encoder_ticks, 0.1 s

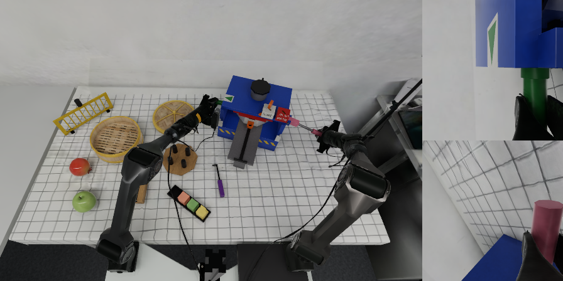R joints -29 108 -70 54 26 41, 456 -469 114, 69 1 -72, -66 41 -63, 20. L joints -23 136 -102 37 -24 55, 597 -16 153, 78 -60 -17, -17 6 -98, 20. Camera -104 22 910, 55 -2 -84, 0 -100 2
1715,3276,1255,2662,2343,2519,20,1788,3596,885,2475,1775,2672,20

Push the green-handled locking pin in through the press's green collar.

1740,3254,1244,2518,2322,2641,0,1786,3598,880,2475,1777,2671,40
